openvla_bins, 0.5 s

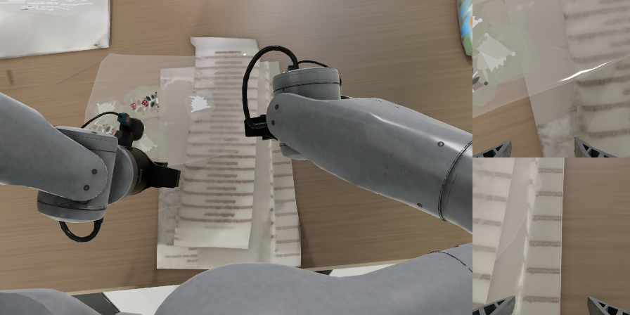R 84 -47 867, 1 2 100, 99 -10 -1, 37. L -137 26 839, 14 2 99, 98 15 -14, 33. Camera 850, -6 -44 -90

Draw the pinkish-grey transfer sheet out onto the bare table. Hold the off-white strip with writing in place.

125 130 134 126 129 129 110 141 132 136 124 126 127 99
